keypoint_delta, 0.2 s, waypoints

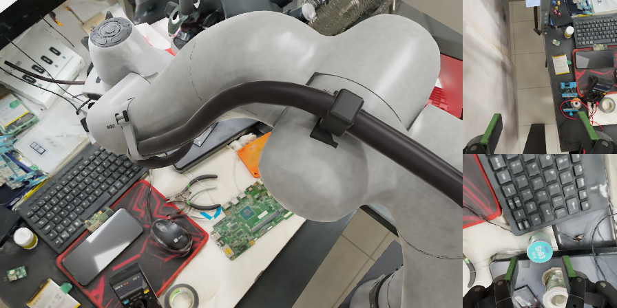R -187 891 494, 0 100 0, -55 0 84, 60. L -318 571 -25, -36 88 31, 70 3 72, 91. Camera 958, 0 89 45, 100 0 0

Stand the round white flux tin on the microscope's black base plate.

R500515500
